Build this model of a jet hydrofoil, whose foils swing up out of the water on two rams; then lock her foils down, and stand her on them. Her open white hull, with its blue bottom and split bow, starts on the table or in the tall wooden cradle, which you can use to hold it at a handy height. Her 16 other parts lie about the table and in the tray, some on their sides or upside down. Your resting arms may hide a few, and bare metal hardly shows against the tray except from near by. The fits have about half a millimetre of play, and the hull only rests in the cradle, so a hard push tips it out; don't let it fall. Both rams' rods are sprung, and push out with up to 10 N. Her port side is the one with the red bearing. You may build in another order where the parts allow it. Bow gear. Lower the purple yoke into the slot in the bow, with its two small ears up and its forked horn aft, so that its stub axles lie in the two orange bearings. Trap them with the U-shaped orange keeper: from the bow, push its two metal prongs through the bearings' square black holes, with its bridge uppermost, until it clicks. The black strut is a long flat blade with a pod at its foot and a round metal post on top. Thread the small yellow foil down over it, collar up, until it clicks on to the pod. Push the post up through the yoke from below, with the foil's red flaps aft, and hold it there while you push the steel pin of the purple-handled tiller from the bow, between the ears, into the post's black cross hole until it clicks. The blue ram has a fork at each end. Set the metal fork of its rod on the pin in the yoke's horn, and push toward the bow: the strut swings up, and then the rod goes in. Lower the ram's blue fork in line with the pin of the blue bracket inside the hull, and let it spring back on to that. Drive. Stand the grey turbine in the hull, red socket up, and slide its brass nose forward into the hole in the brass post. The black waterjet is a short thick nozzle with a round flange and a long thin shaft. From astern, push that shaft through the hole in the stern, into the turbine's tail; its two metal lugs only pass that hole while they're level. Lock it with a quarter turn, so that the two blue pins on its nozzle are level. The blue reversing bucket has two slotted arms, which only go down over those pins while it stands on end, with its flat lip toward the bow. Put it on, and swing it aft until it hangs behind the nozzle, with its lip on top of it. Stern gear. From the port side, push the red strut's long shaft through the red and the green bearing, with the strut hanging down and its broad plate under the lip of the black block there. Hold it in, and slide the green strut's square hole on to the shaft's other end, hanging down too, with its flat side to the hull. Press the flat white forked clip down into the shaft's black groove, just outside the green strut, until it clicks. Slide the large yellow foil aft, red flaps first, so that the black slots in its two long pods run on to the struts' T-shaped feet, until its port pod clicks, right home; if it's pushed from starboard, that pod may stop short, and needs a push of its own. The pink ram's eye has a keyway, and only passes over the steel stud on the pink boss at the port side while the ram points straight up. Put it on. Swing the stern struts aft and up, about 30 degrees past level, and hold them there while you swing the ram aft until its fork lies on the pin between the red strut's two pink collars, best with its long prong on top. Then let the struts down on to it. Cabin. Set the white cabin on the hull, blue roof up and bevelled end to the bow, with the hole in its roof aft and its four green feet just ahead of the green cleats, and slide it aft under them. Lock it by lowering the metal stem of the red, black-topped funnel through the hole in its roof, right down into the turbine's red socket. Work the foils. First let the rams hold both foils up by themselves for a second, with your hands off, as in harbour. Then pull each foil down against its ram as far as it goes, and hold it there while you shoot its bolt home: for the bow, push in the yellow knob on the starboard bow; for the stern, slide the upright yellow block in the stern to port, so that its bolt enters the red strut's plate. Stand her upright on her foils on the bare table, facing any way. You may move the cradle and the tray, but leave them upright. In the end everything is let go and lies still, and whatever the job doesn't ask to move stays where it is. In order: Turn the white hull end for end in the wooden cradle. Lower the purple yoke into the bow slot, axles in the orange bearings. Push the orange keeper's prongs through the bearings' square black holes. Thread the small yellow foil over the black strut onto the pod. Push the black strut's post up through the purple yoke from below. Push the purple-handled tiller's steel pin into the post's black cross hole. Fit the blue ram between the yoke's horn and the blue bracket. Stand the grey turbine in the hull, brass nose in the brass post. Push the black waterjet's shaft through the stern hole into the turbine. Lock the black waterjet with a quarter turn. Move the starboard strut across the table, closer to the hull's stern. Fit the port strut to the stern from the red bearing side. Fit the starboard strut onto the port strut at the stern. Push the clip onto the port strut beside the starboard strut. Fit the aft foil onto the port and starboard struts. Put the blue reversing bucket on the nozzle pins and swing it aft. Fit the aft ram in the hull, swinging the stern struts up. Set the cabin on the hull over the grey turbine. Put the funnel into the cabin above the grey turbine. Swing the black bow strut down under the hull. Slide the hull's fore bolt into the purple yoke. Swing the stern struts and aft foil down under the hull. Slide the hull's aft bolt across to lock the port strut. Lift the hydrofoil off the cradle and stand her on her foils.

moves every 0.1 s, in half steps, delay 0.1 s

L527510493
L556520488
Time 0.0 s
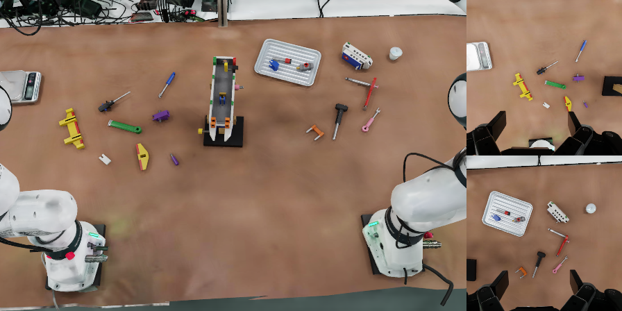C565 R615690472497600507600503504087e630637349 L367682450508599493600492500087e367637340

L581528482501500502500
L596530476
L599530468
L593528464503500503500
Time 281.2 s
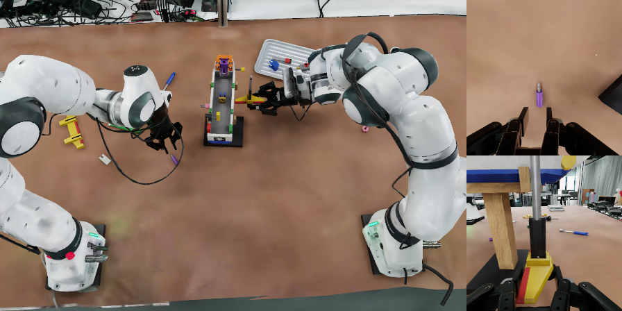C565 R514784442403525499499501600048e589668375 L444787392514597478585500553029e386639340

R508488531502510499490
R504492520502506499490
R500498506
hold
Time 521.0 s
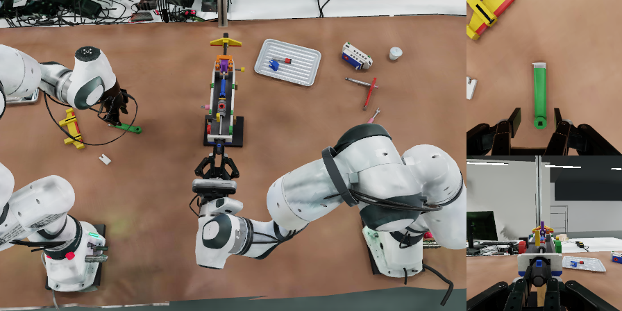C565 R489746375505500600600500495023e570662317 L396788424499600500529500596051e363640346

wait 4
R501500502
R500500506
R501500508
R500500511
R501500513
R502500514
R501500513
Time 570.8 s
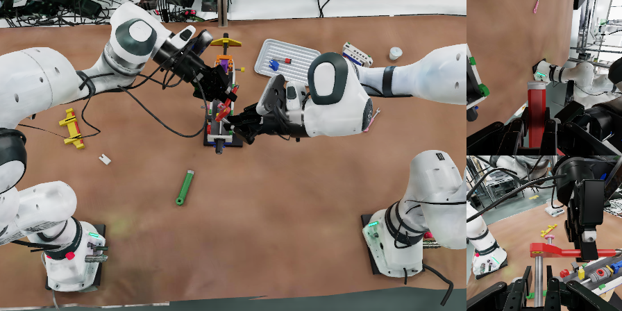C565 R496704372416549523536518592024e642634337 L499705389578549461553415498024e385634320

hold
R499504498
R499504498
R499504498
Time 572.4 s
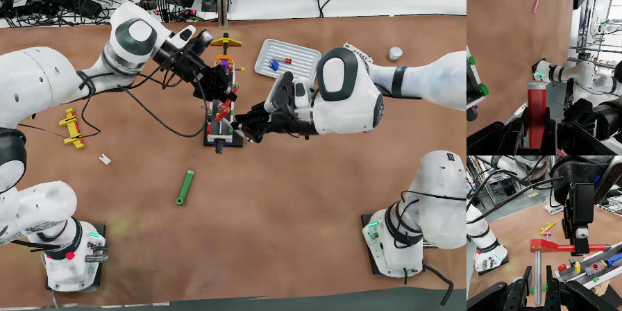C565 R501701371417552522536518591024e644634329 L499705389578549460553415498024e385634320

R537478489
R534480488
R532480489
R532480489
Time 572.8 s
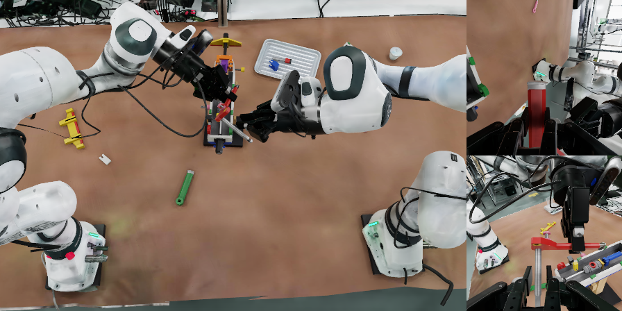C565 R504699370417552522536518592024e646634326 L499705389578549460552415498024e385634320

R529482491
R523486493
R519488492
R517490493
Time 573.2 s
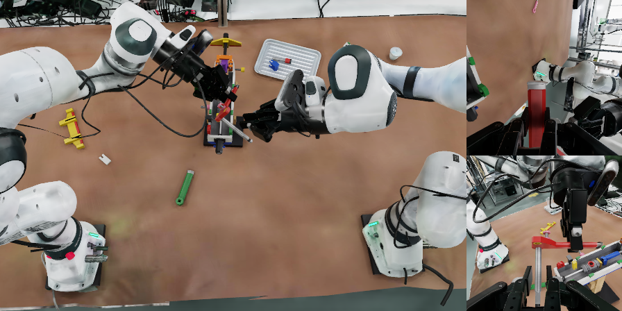C565 R506698370417552522536517592024e648634325 L499705389578549460552415498024e385634320

R517490493
R515490494
R515490494
R515490494
R515490494
R515490494
R515490494
R511492495
R508494499
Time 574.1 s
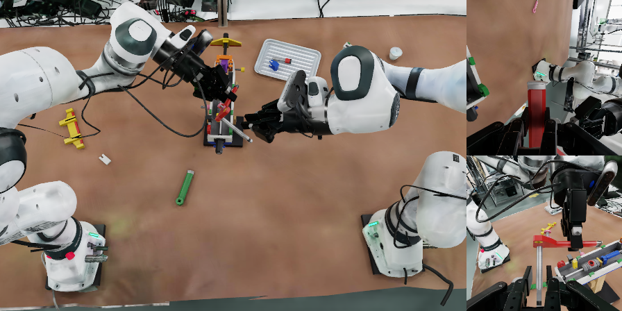C565 R507697369417551522536518592024e649634324 L499705389578549460552415498024e385634320

R503498501
hold
hold
hold
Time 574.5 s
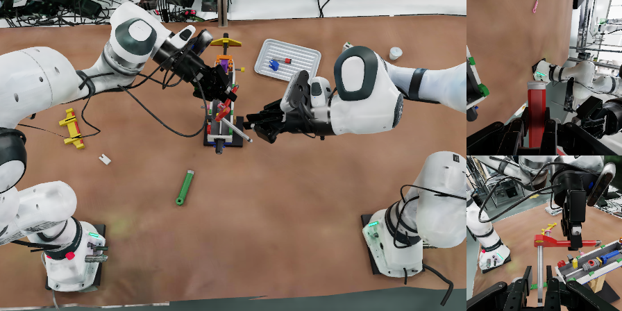C565 R508697368417550522536518592024e651635324 L499705389578549460552415498024e385634320

hold
hold
hold
hold
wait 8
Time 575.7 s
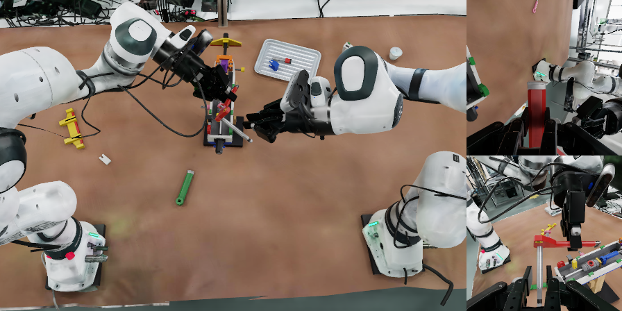C565 R508697369417550523536518592024e651635324 L499705389578549460552415498024e385634320

hold
hold
R499500498498500501529 L473490509489494500490
R499500498498500501529 L446478516476488499490
R499500498500500500529 L443476519474486500490
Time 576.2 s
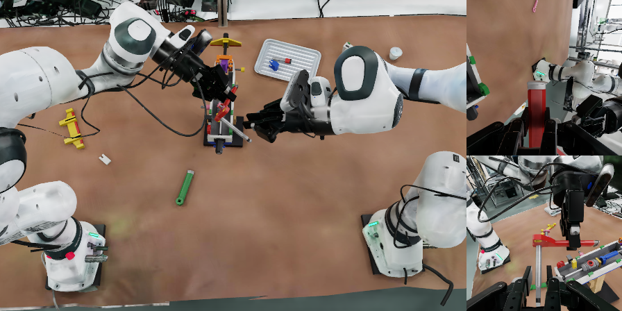C565 R508697369417550523536518592031e651635324 L498704389578547459552415500024e384634321

R498500496500498500516 L432470523468480500490
L429466522462478502490
R498500496 L443472514467480505490
R498500494 L438472517465478505490
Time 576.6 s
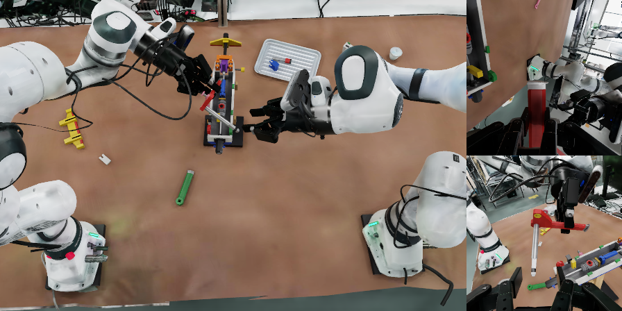C565 R508697369417550523536518592053e651635324 L487700393581539457550415516024e383634320

R497500493 L434468518463478504490
R497500493 L445474514467480505490
R497500493 L436476518463478504490
R496500491 L430478520458476504490
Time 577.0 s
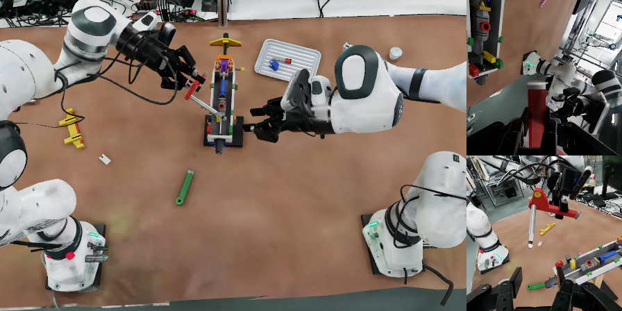C565 R508697370417550523536518591053e651635324 L477696396585533458548419534024e383634319

R496498491 L448484515467480503490
R496498491 L442494517462478502490
R496498491 L438502519458476502490
R496498491 L432518519451474503490
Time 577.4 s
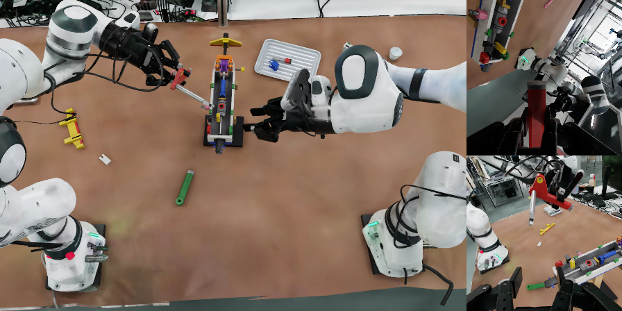C565 R508697370417550523536518591053e651635324 L467693399588525460544426551024e382634318

R496498491 L425532522449472501490
R469488498498504505500 L437544519451476503490
R440478507496510510500 L448548517455478501490
R418470516495516513500 L459548517459482500490
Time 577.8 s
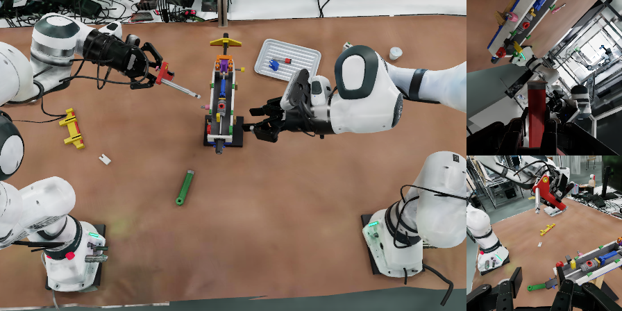C565 R507696370416549524537519591053e650635324 L456698402592519466538439570024e380634319

R424476514495512509500 L476534514467486498490
R414478518494512507500 L476536516466486497490
R406476523492514507500 L473540519464486497490
R396474532489520511500 L468548522462484498490
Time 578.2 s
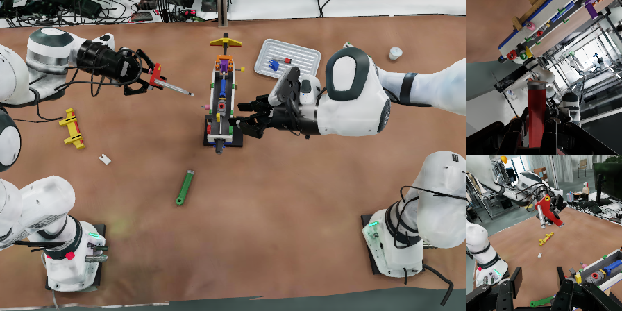C565 R498692372415544529542522588053e646634325 L450704403594514470533450580024e378634322

R414482528490516508500 L474542521469486498490
R411488530489518509500 L472546522469486498490
R408490533487520510500 L472552522466484501490
R399488539485524510500 L469558524463484500490
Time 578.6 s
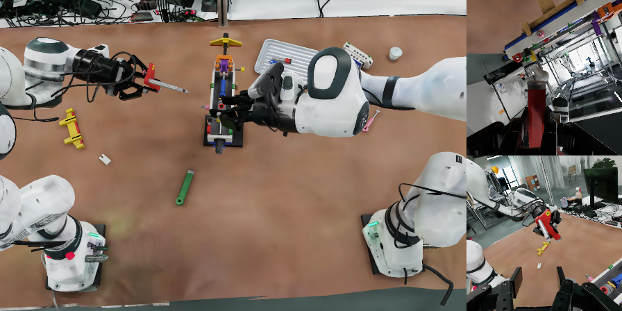C565 R487689375416541536549527583053e637633325 L445709405596508474527460588024e374634327

R415492530488518507500 L475550519468486502490
R411502532487518505500 L472554520468486500490
R407508536485522506500 L468558522464486502490
R401510538485524506500 L463564521462484502490
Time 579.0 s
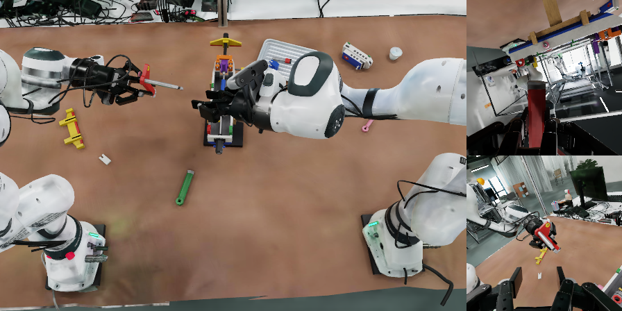C565 R477688380420541544558535574053e628633326 L440716407598505480520472594024e370635331

R396524536483528505500 L457572522460484501490
R393536533477528503500 L453578521457482500490
R401538527479524502500 L457572517459486500490
R404548520478524500500 L459572515459488500490
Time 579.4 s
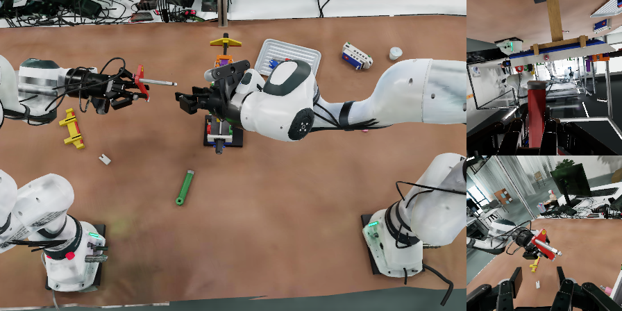C565 R467692387428545553569542559053e618634330 L434724410599501489511488599024e364636336

R409558515476526499500 L460572512460488501490
R419552509480524499500 L467564509464490502490
R424560503479522496500 L480546504473496502490
R429568501476524495500 L492532497482500503490
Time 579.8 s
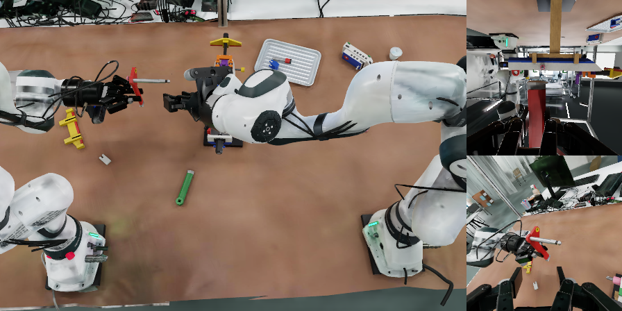C565 R458701390437553557577546543053e608637334 L427732413600498497503503600024e358639342

R435566499477522496500 L500522496489504505490
R439572493476520495500 L504518494491504506490
R443578487475520493500 L504516494491504506490
R446578485475520493500 L504516494491504506490
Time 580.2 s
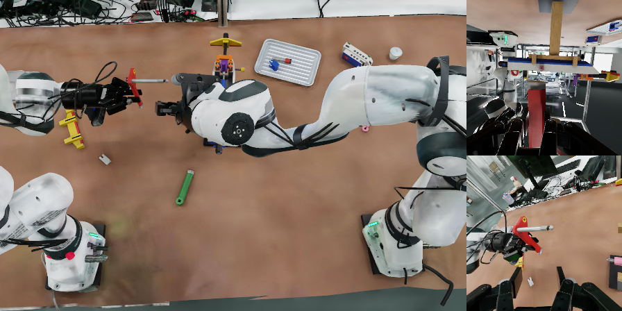C565 R453712390447563557584546527053e599641337 L427733413600497498502506600024e357640343

R450580477475518491500 L504516494491504506490
R455582473475518491500 L504516494491504506490
R457584470474518489500 L504516494491504506490
R462584466474516489500 L504514494493504505490
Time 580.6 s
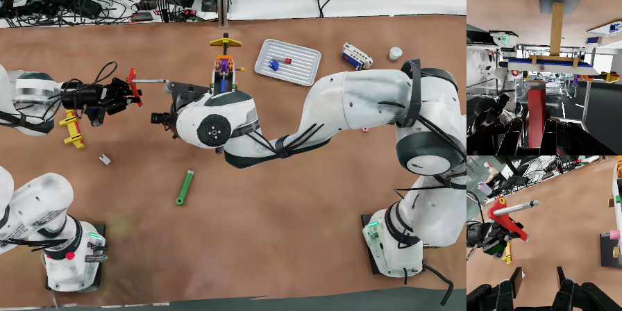C565 R451728387459575552590542510053e590647340 L426734413600498498502508600024e357640343

R464584460474516489500 L505510496497504503490
R466584458473516487500 L504504498
R466558471480512493500
R469556465480510493500
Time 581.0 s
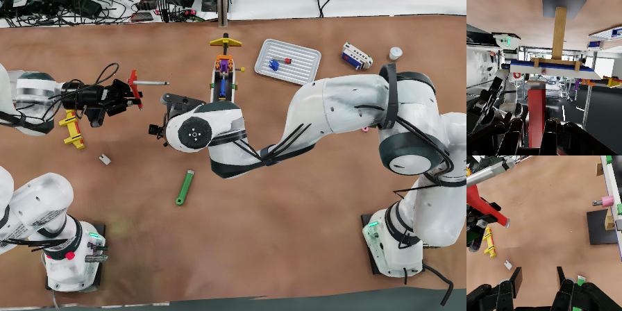C565 R451740382469583545593536499053e585651341 L427735412600500497503509600024e357640343

R473560461479510491500
R479570453476512488500
R476554462480510493500
R476556458479510491500
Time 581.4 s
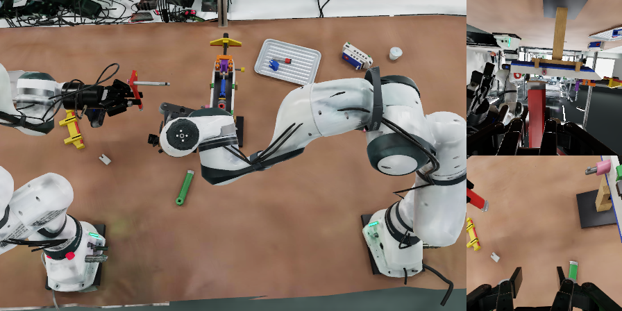C565 R451750376477590537595529491053e580655343 L427735412600500496504509599024e357640343

R479560454477510490500e457544507
R483568447474510489500
R479554459480508493500
R480554456479508491500
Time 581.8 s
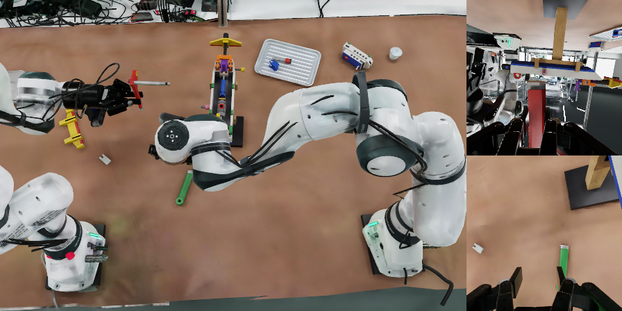C565 R452759369484595527596521484053e576659344 L427735413600500496504509599024e356640343

R483556448478510489500
R486560439473510487500
R481548449479508491500
R481550449479508491500
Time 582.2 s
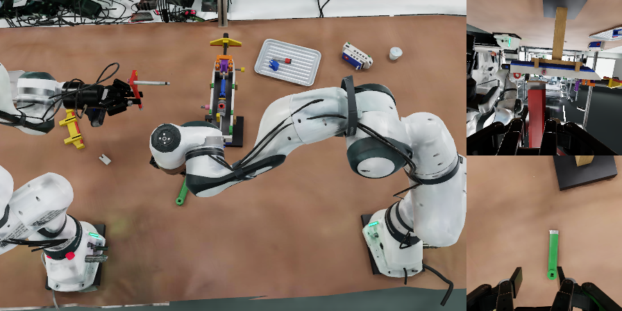C565 R454768361492598517597512478053e572664344 L427735413600500496504510599024e356640344

R484550450479508491500
R486550450477508492500
R486546454480508493500
R481532469485506495500
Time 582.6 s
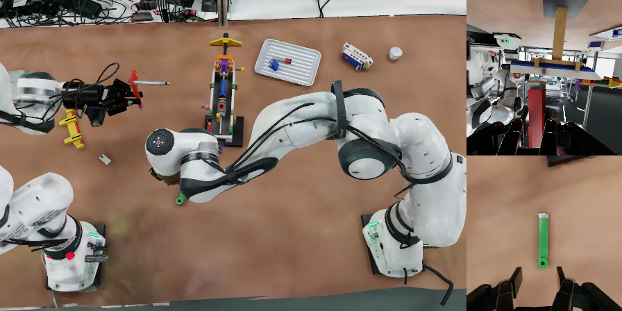C565 R455776353498600507597503475053e569668345 L427735413600500496504510599024e356640344

R481528484490506497500
R478524494494504500500
R479524496494504502500
R480522498494504502500
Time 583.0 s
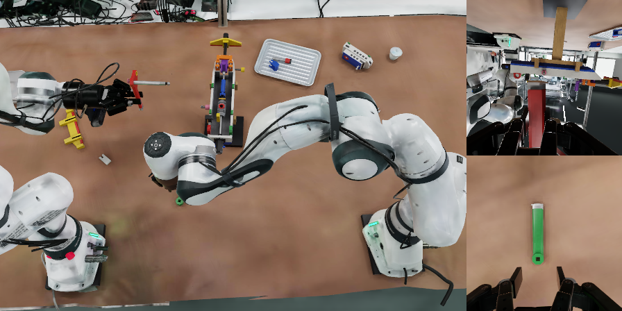C565 R455781350501600503597499474053e567671346 L427735413600500496504510599024e356640344

R477522496494504502500
R475520497495504504500
R473520498497504503500
R473520498498504505500
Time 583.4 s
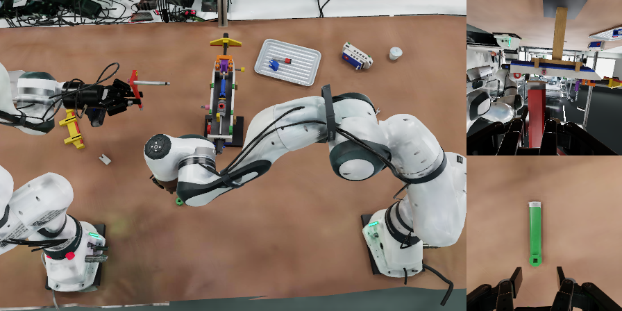C565 R456784350503600502596498474053e566673346 L427735413600500496504510599024e356640344

R473514498498504505500
R471510499498504505500
R471504499499504507500
R470502501499504507500
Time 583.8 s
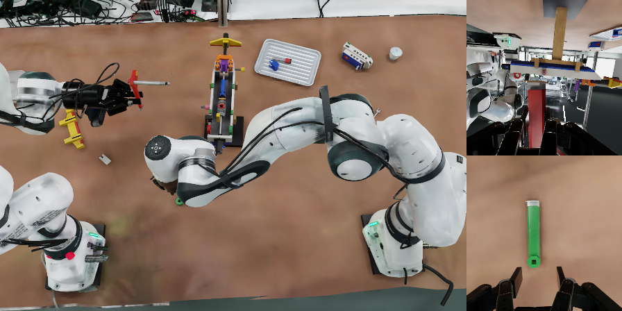C565 R456786349504600501596497474053e565674346 L427735413600500496504510599024e356640344

R472502501499504507500
R472502501499504507500
R472502501499504507500
R472502501499504507500
R472502501499504507500
R476502499498504505500
R483502500
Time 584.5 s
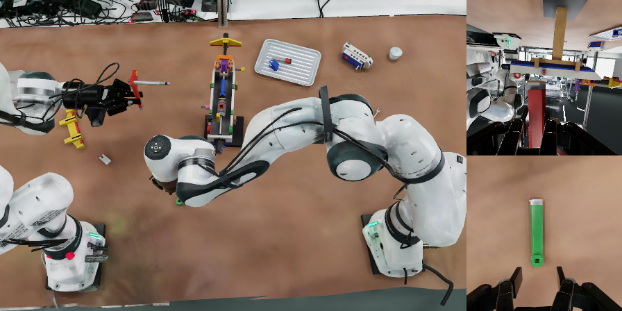C565 R454786349502600501596499473053e565675346 L427735413600500496504510599024e356640344

R490502502
R494502502
hold
hold
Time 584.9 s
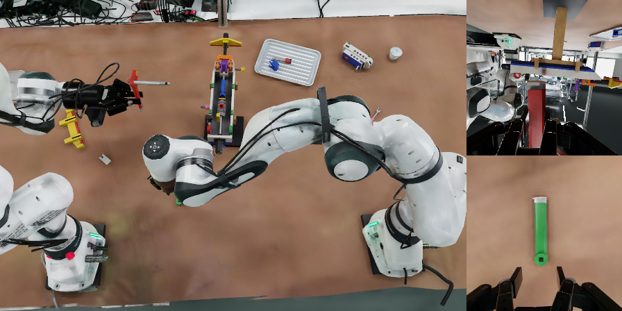C565 R453787349501600500596499473053e564676347 L427735413600500496504510599024e356640344

hold
hold
hold
hold
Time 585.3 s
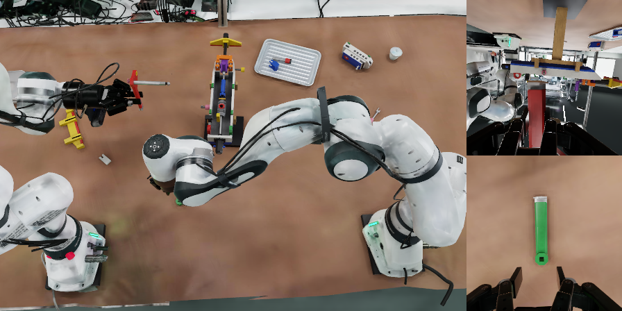C565 R453786349500600500596499473053e564676347 L427735413600500496504510599024e356640344

hold
hold
hold
R500522500
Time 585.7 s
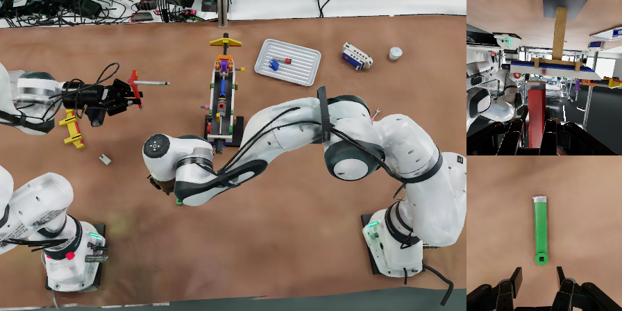C565 R452786349500600500596499472053e564677347 L427735413600500496504510599024e356640344

R500544500504500498500
R499542498
R497548497
R495546498
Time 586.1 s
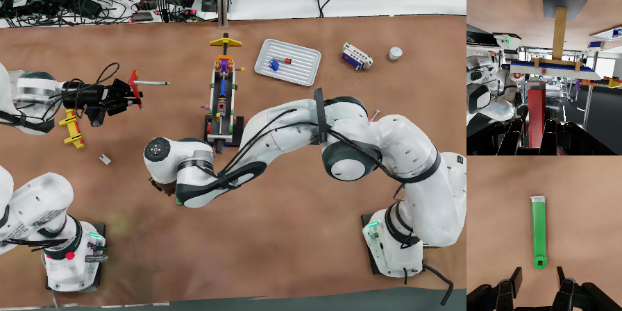C565 R453791349501600500596499471053e563678348 L427735413600500496504509599024e356640344

R493540499
R494536500
R493530503
R493524503
